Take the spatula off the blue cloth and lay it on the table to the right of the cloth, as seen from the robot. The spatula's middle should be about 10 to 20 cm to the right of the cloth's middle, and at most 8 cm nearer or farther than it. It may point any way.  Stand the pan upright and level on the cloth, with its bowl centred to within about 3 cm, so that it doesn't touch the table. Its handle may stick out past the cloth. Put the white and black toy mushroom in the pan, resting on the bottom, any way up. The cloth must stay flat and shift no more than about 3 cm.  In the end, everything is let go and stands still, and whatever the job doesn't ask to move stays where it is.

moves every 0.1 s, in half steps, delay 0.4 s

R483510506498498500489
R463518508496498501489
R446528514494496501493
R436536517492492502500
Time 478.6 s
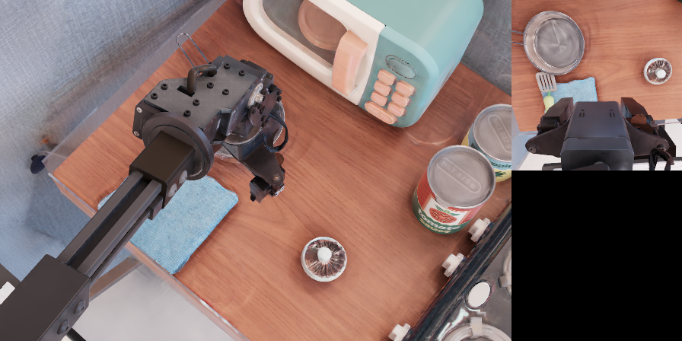C568 R496661318502600506431497572056

R447532512492492502500
R449532510492492500500
R449532511494494499500
R449532510494492501500
R470520503494494501500
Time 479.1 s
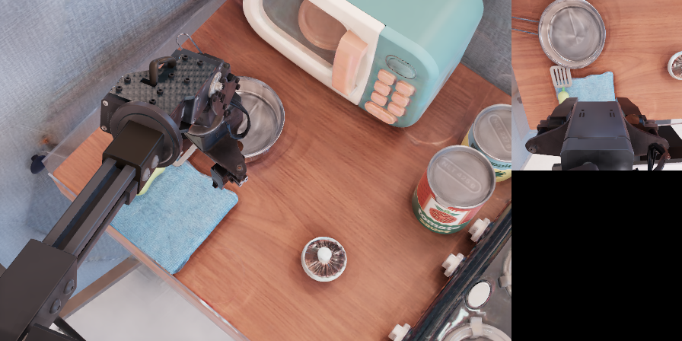C568 R486666322501600505430497571046

R476520501
R476522503
R476522501
R479518499496496499500
R483514498
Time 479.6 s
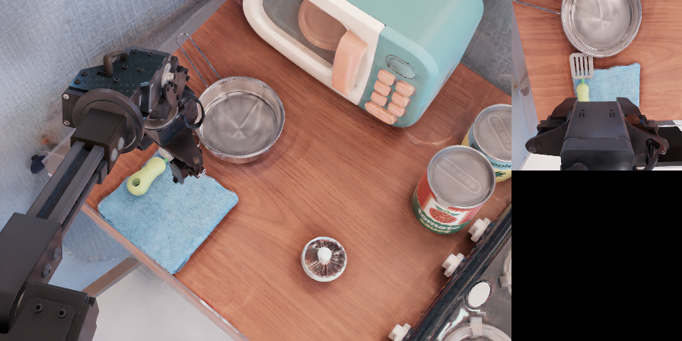C568 R477672325500600502427499568046

R483514498
R485514499
R487514499
R487512497
R491508496
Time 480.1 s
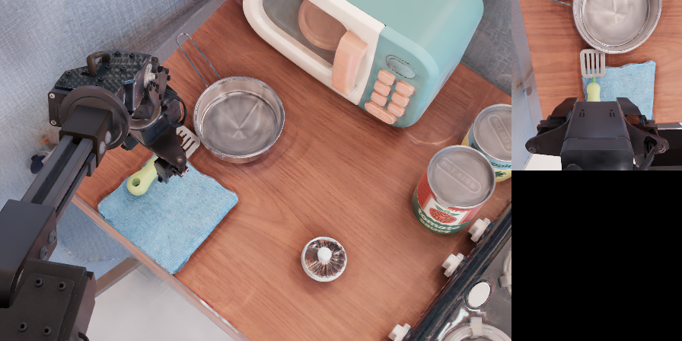C568 R473675327500600502427499568046

R495506495
R497504495
R497504495
R497504495
R497504497
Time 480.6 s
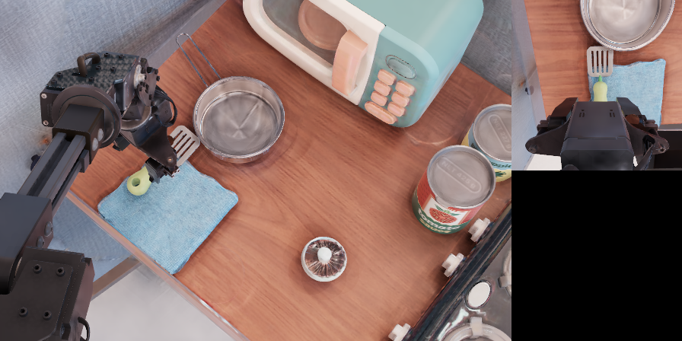C568 R471677327500600502426499568046

R500502498
hold
hold
hold
hold
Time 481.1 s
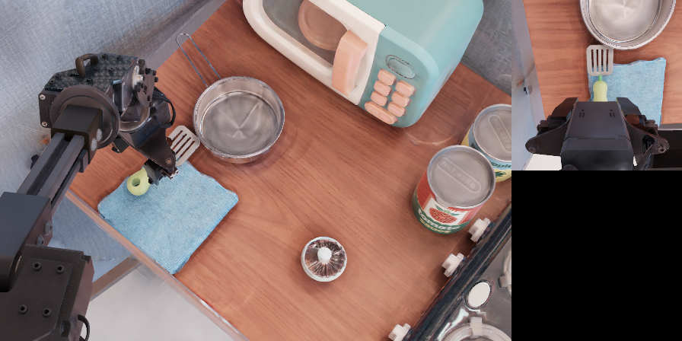C568 R471678327501600501426500567046

R502514498
R502526498
R504528499
R504522499
R504518499
R504516501
R504514501
R504514499
R504514501
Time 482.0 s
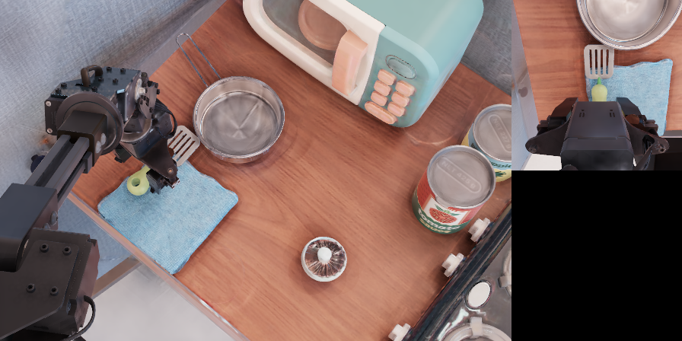C568 R471683326501600500426500567046

R504510501
R504502501
hold
R502498502
R502498502
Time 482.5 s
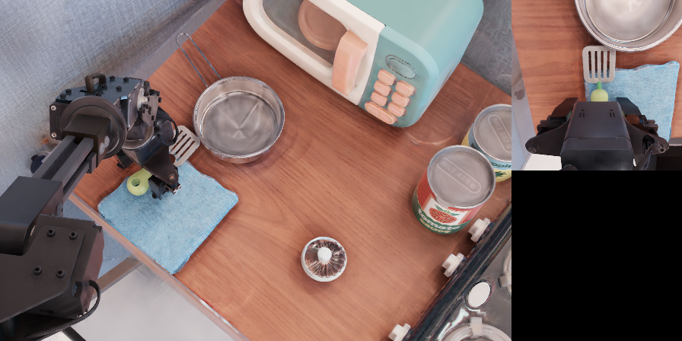C568 R471687326501600500426500567046

R502498502
R502500502
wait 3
R502500502500500502460
R502500502500498502460
R502498500500500500469
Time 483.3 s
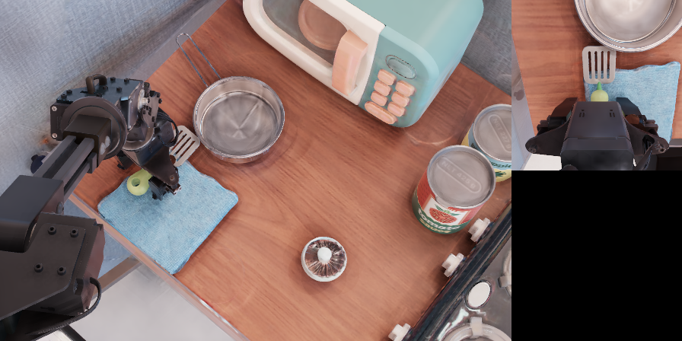C568 R471687326501600500426500567046

R498500500500500500480
R498500500500500500480
R498500500500500500480
hold
hold
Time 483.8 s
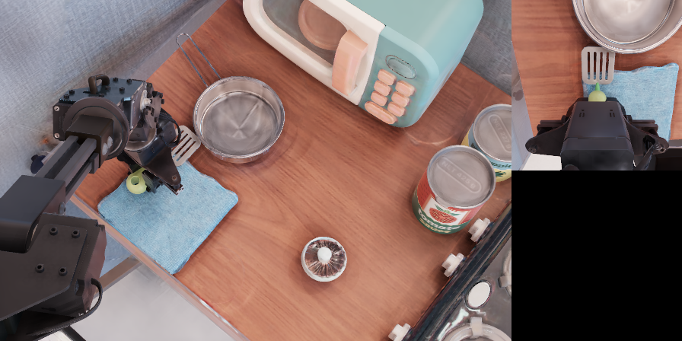C568 R471687326501600500426500567021

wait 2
R514480497500496500490
R528460496500494500490
R542460476500484500490
R552468459502474500490
R545474463502482500490
R541484456500482500490
R545490447500472500490
R542492451500480500490
R540496452500482500490
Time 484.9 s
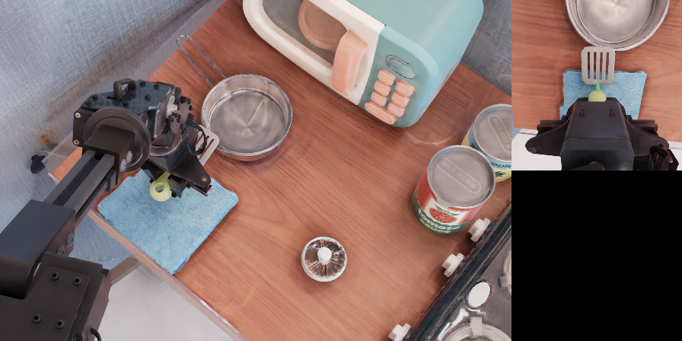C568 R479681322501600501416500555021

R543500447502474500490
R541500454502480500490
R541504454502482500490
R538510450502478500490
R534512451500482500490
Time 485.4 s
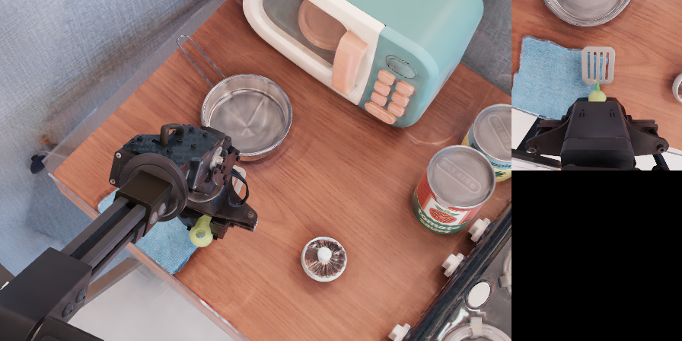C568 R488680309501600499405501532021

R521504473500492500490
R515510484502498500490
R513520485502494500490
R510522481498496502490
R507520484498496502490
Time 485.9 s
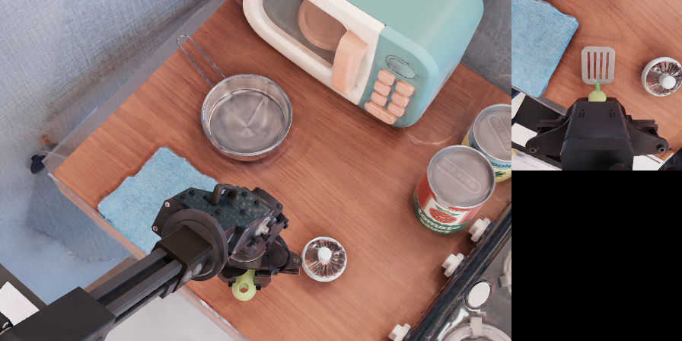C568 R497682298501600499401501512021

R506518488
R504514489500498502490
R504514489
R504514491500498502490
R504514489
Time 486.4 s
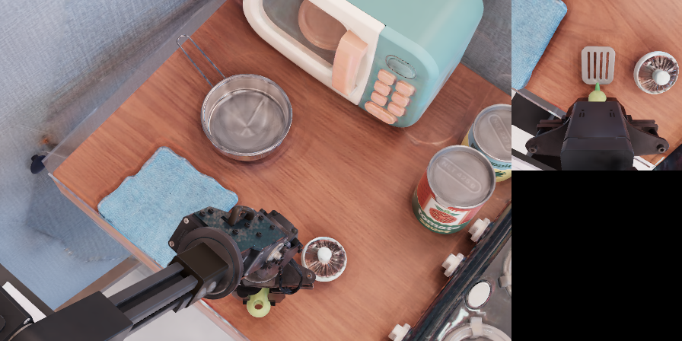C568 R500686295502600501400502506021

R502510491
R501506496
hold
hold
hold
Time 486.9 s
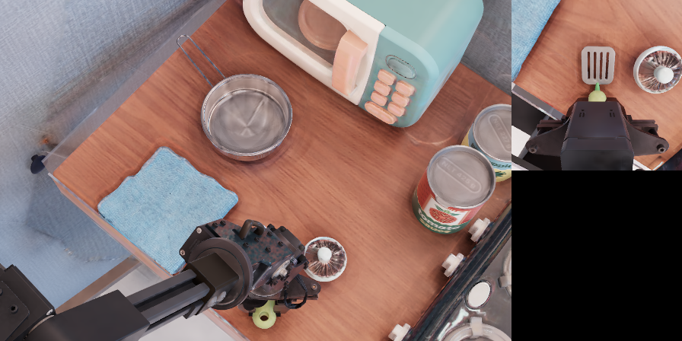C568 R501688293502600501400502503021

R498500498498500500516
R498498498498500500516
R498476502500500500513
R499450506
R503426532
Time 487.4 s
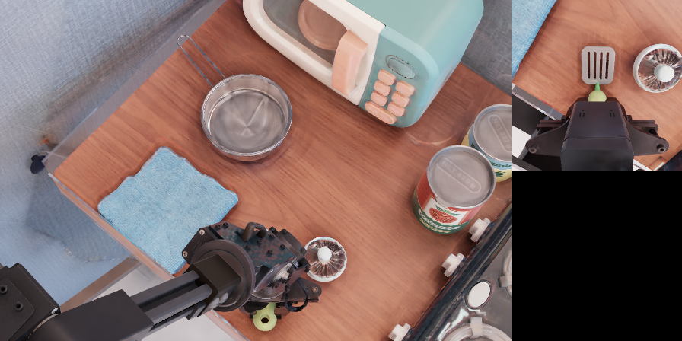C568 R502689292501600501400501503022

R507412558
R509432574503498495500
R507460574
R502472571500500498500
R502488571
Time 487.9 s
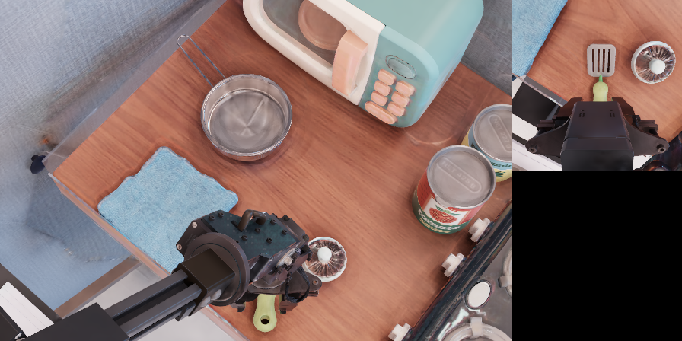C568 R501680294498600498400498505035

R503496575
R500500572
R500506572498500500500
R502512571
R500514566
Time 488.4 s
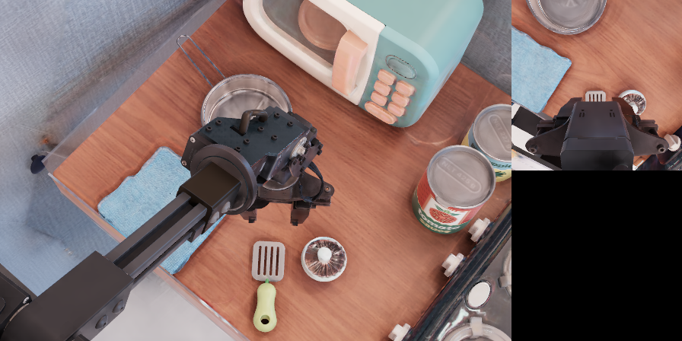C568 R504671313500600501400500507035

R497510542
R497510533
R499512533
R496514530498502498500
R496510526
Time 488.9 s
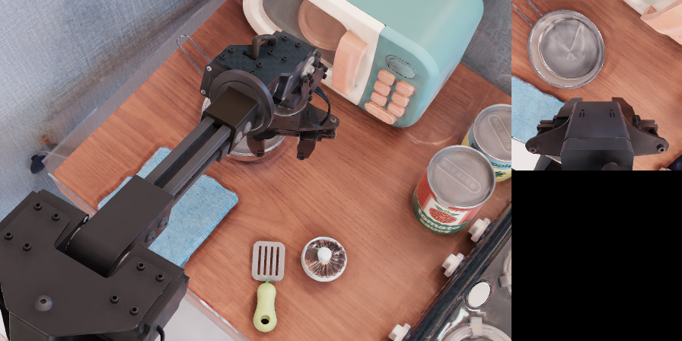C568 R505673329500600501400500507035

R497506521
R498506517
R497504515
R495504515
R495504515
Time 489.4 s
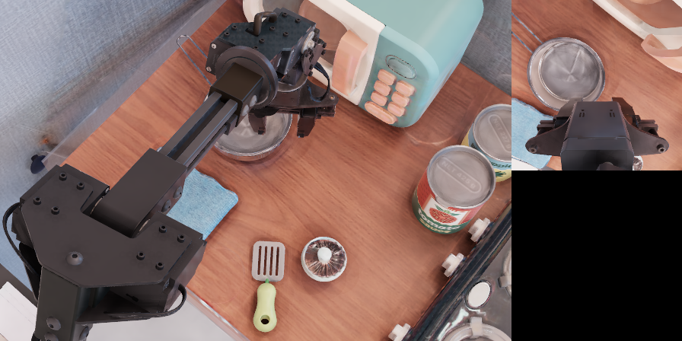C568 R506676336500600501400500508035

R495504513
R495502507
R497498503
R497498503
R497498503
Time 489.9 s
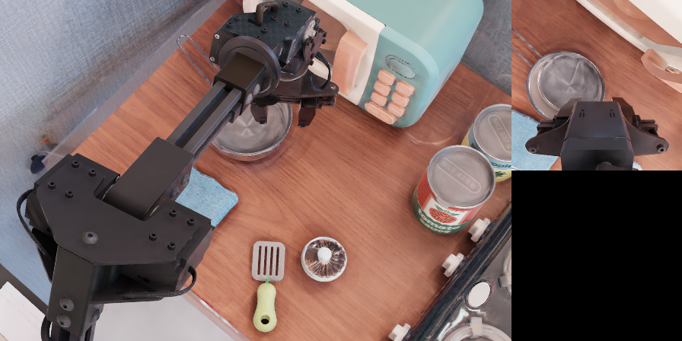C568 R506678340500600501400500508035

R496496501
R496496501
R497498503
hold
hold
hold
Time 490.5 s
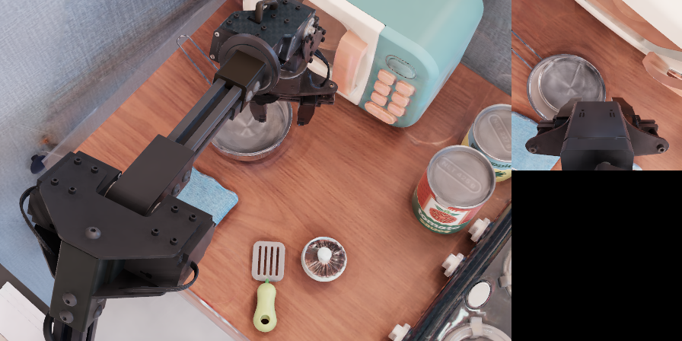C568 R506678340500600501400500508035

hold
R512506499
R524512499
R520524498
R514528497
R509526496
R507520496
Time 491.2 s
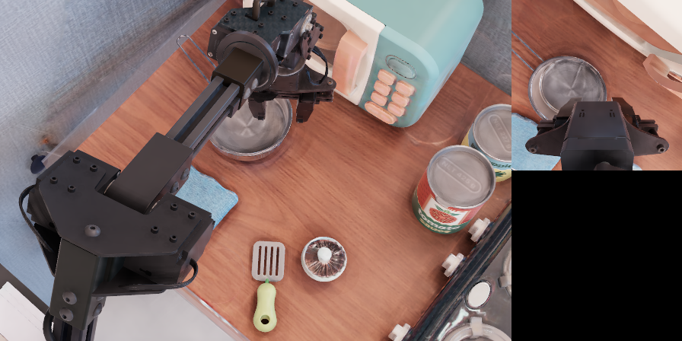C568 R506678341501600501400501508035

R507518496
R507516496
R507518494
R507520494
R507514494
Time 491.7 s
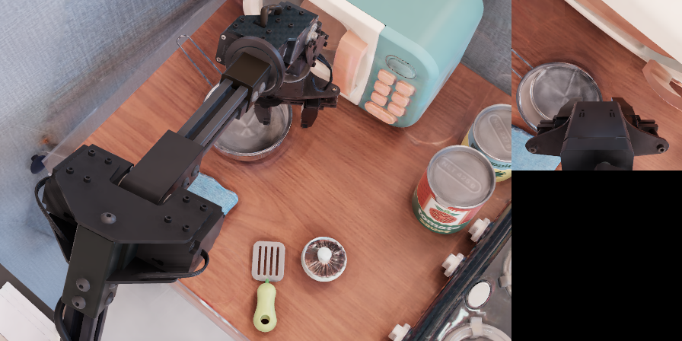C568 R507683342501600501400501509035

R507508496
R507504496
R505504497
R505502497
R507502496
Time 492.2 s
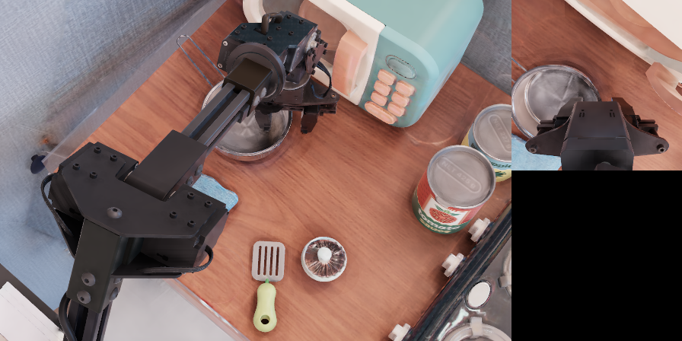C568 R507686341501600501400501508035

R505502497
hold
hold
hold
R500500500500500500465
R500502500500500500465
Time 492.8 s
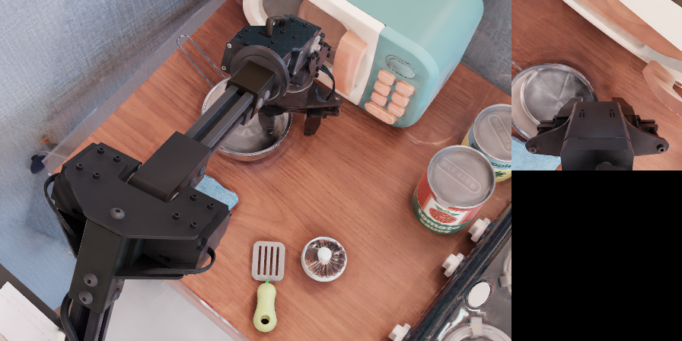C568 R508686341501600501400501509035

R500502500500500502479
R500500500500500500491
R500500498500500500491
R500502500500500500491
hold
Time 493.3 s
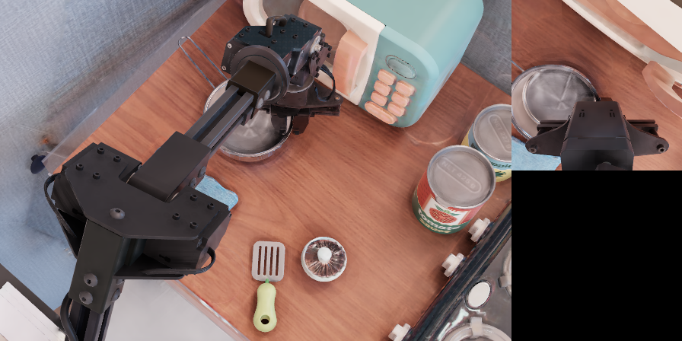C568 R508686341501600501400501509010

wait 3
R499478488500502500491
R499456478500506500491
R487444450500520500491
R478434431502534500491
R469446433504534499491
R462466443503528497491
R460476452503524497491
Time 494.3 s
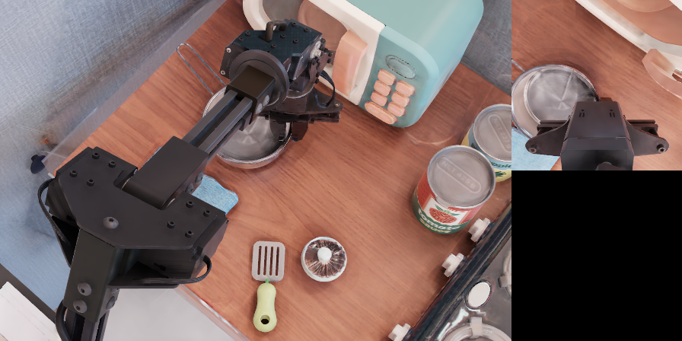C568 R507684337500600499401500511010

R455484457503524497491
R450492460503524497491
R449496464502518500491
R467494481502510500491
R476504493503508497491
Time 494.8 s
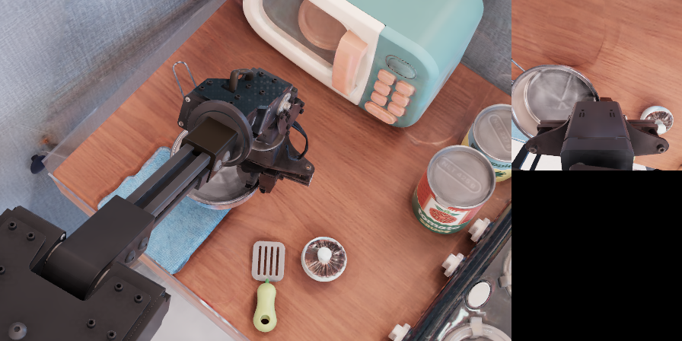C568 R499677320499600499408500539010

R477514499505508497491
R477514497502504500491
R484510500
R486508501502504500491
R486508501
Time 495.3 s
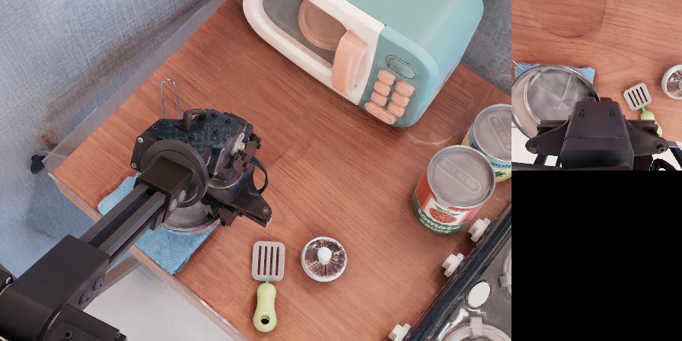C568 R491679313500600499415500552010

R485508499502502500491
R486506501502504500491
R488506501
R490506502
R493502504
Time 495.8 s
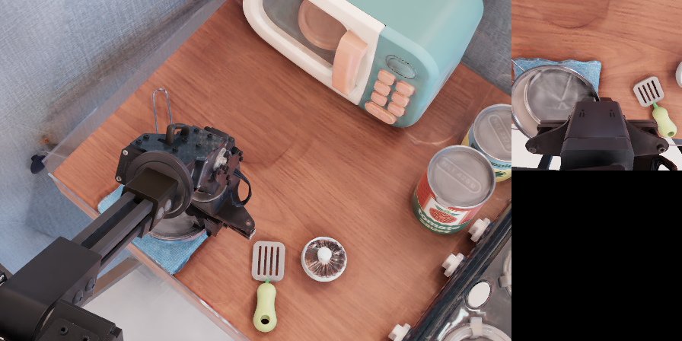C568 R488682312500600500416500555010

R493500504
R495500503
R495500503
R495500503
R495500503
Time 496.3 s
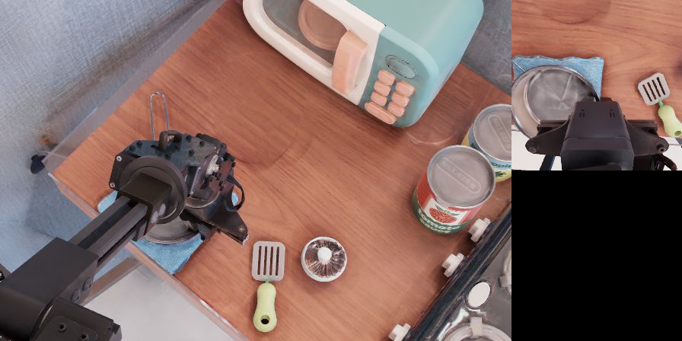C568 R486684311501600501417500556010

R495498503
R497498503
hold
hold
hold
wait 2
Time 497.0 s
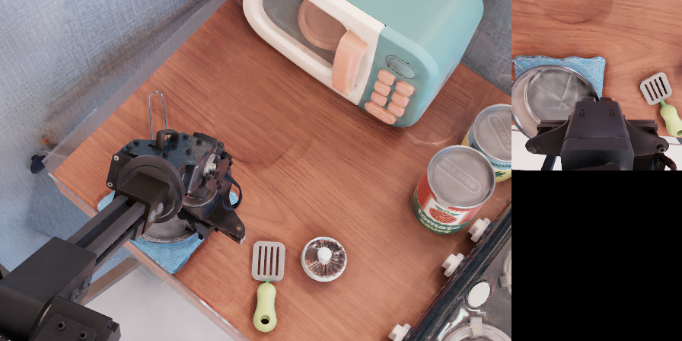C568 R486684312501600501417500556010

R502498500500502500527
R502498500500502500527
R508474498500502500520
R514448497
R549436489502520498500
R583430485505536497500
R592454479503538497500
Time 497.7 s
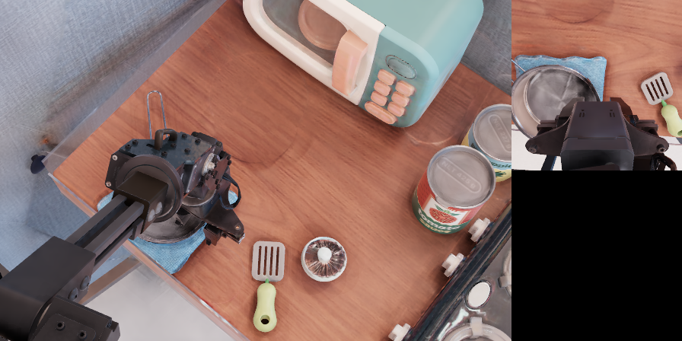C568 R485684311500600500417500556033

R585478479503532497500
R573492477500526500500
R551496482498520500500
R542506484498516500500
R540510487500514500500
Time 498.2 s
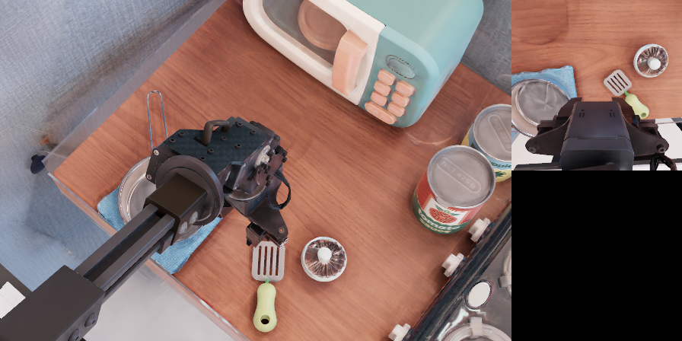C568 R498672308500600500430500571035

R538510487500514500500
R532508489500512500500
R527506492500510500500
R523504493502510500500
R521502493502508498500
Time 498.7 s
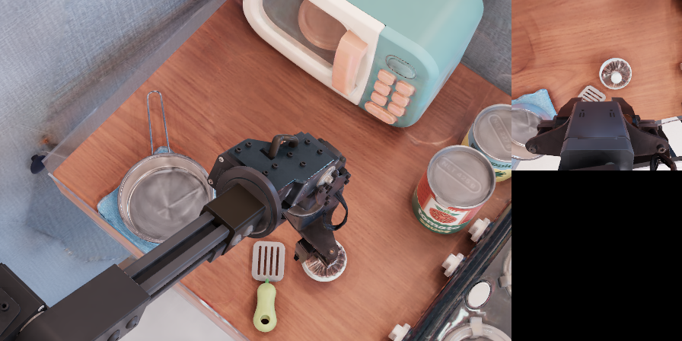C568 R509672305500600499441500581035

R521504493500508498500
R521504495502508500500
R521504493502506500500
R517500494502506498500
R511498495
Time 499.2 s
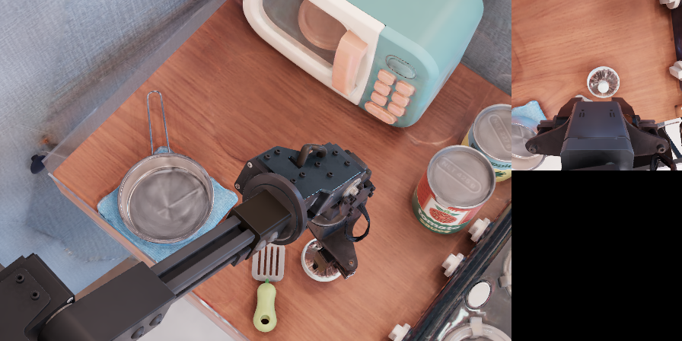C568 R513674304499600499446501584035

R508498498
R508498498
R508498498
R505500497
hold
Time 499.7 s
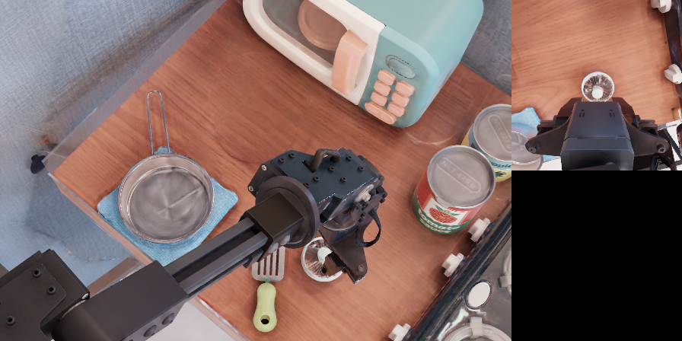C568 R515675303499600499448501585035

hold
hold
hold
R498516500
R496528501
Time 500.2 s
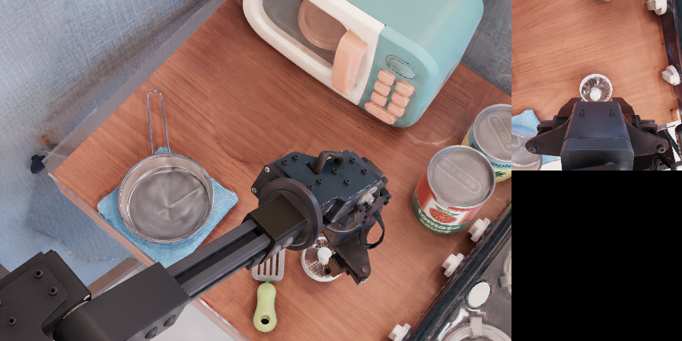C568 R516674303500600500449500586035

R493532497
R491528498
R491522498
R492518500
R491518498
R491518498
R493518497
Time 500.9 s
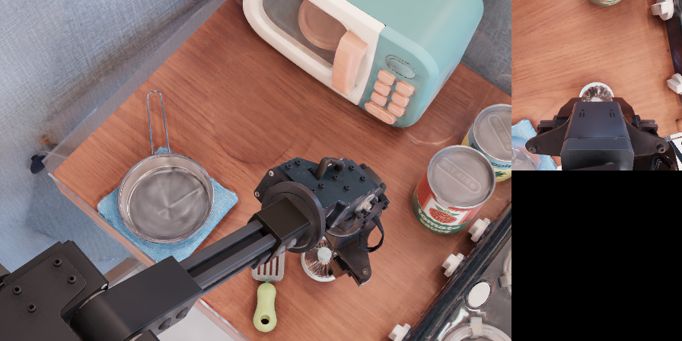C568 R517679304502600501449500586035

R493514497
R493508497
R494504499
R494504499
R494504499
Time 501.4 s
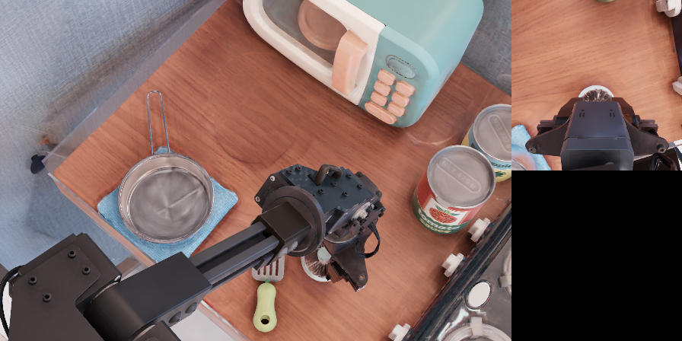C568 R517683303502600501449500586035

hold
hold
hold
R498500500498500502465
R498500500498500502465
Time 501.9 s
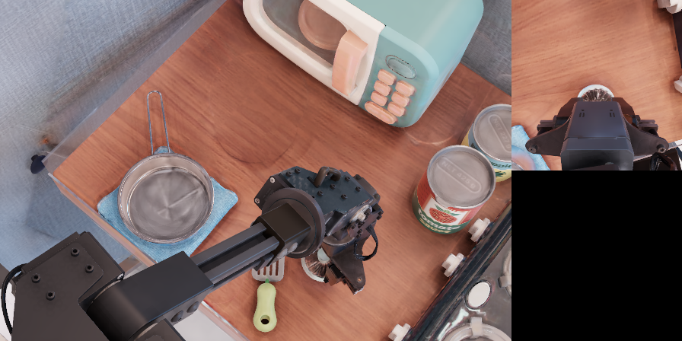C568 R517684303502600501449500586035

R500500500500500500479
R500502498500500500488
R497502497498500502488
R500502498498500502488
hold
hold
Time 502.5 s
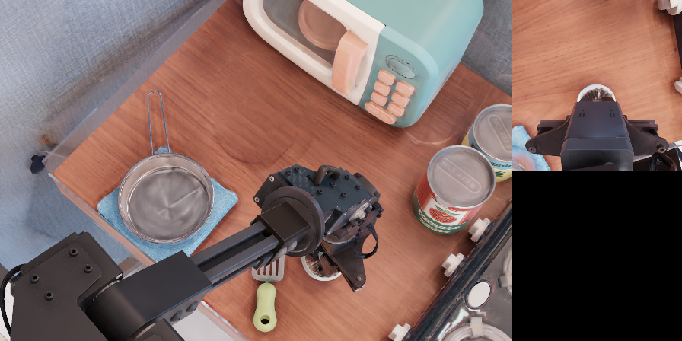C568 R517683303502600501449500586013

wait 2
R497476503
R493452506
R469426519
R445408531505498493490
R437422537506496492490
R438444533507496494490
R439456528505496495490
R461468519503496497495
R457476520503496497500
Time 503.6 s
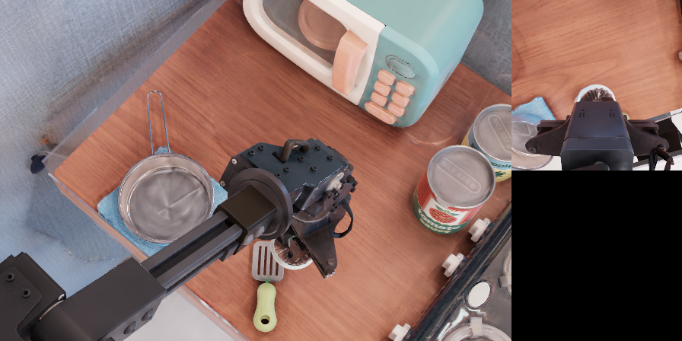C568 R507673305498600497451501587013

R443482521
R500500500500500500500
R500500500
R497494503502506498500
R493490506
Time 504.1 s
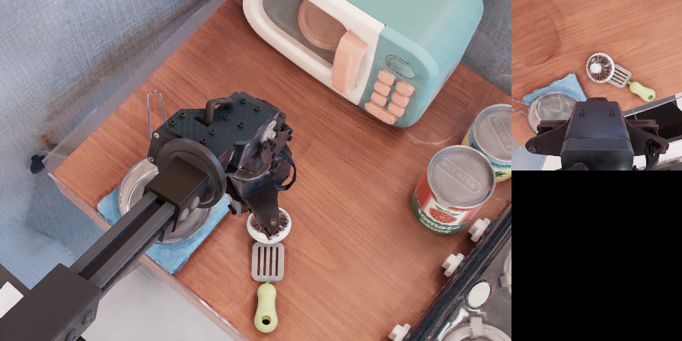C568 R495666312499600499451500587000

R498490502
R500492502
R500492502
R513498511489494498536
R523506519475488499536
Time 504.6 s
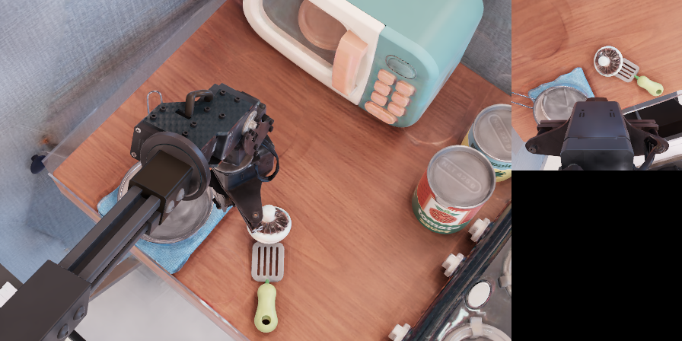C568 R493667312499600498452501587000

R530518524469486501526
R529526520469484501507
R525532513469484499500
R525534509469484497500
R519536502469484497500
R514534497473486498500
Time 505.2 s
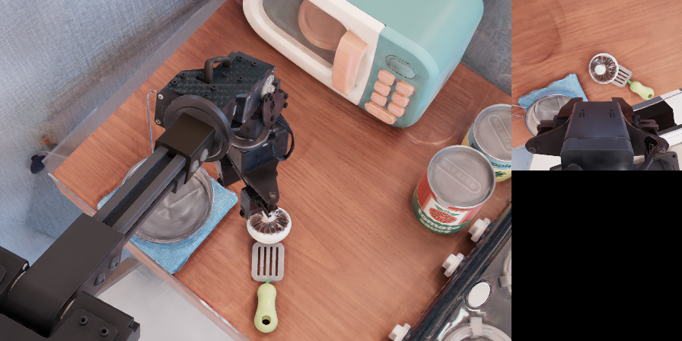C568 R497669314498598481447515583035

R507524496479488499500
R505518497491494498500
R505514497
R505514495
R505514497
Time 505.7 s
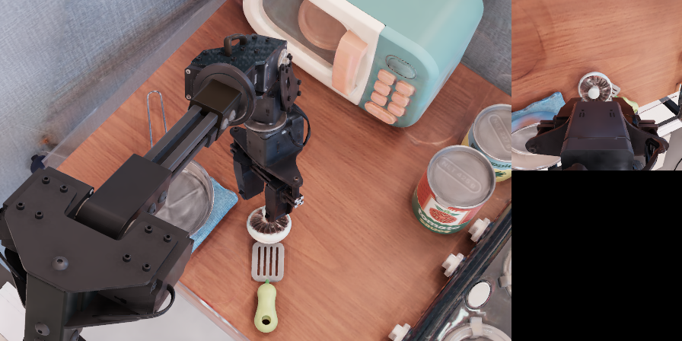C568 R502678315503590456438536570035

R506514492
R506514492
R507512494
R505508497
R506502499
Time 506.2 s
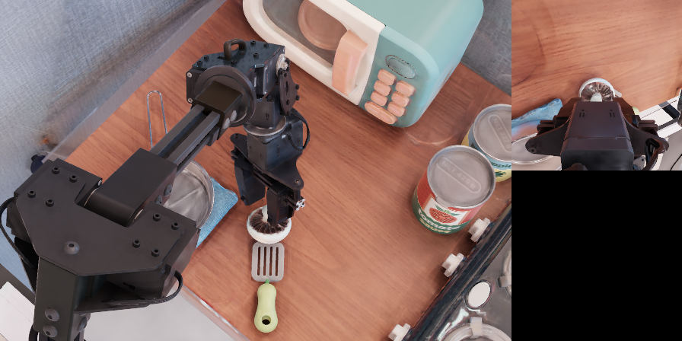C568 R502681314505589455437538568035

R506500499
R506500499
R506500499
R506500499
R503500497
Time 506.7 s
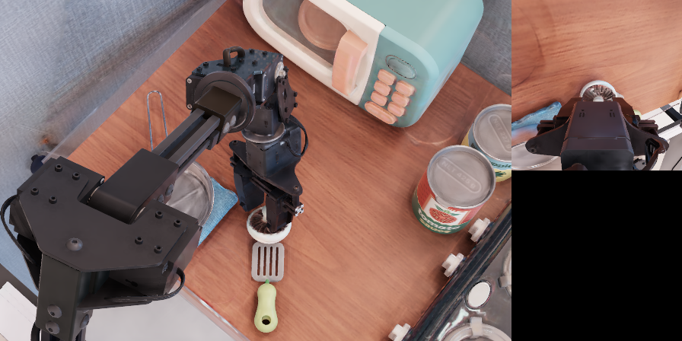C568 R502683314505589455436538567035

hold
hold
hold
hold
hold
hold
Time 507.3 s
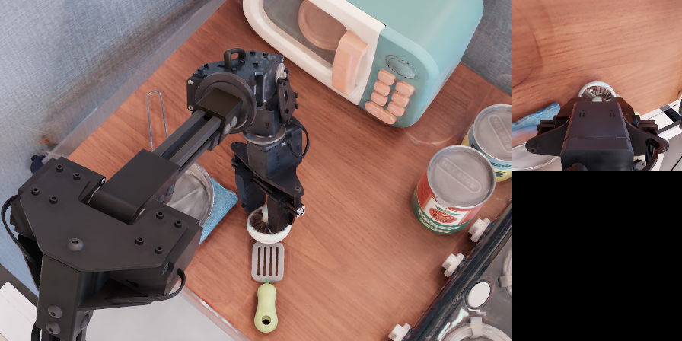C568 R502683314505589455437538567035

R500504498498500500465
R502508498500500500465
R500506498500500500479
R500504498500500500488
R500504498500500502488
R500506498500500502488
R498482502
R497458505504500501490
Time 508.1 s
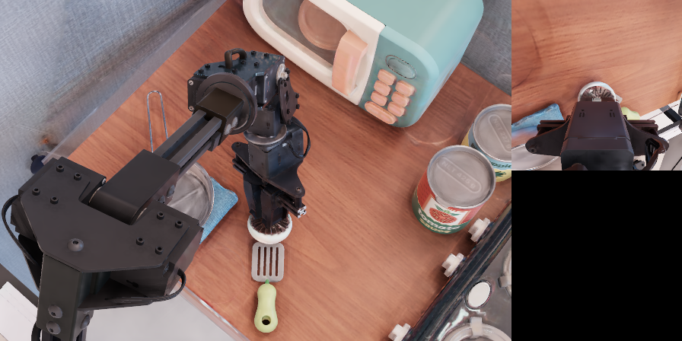C568 R502683314506589455437538567013

R480440511521502503490
R462424515535504502490
R444430515540504503490
R432442515542504505490
R421460514538502506490
R421472514536502504490
R441484509525500503490
R448510506515498503490
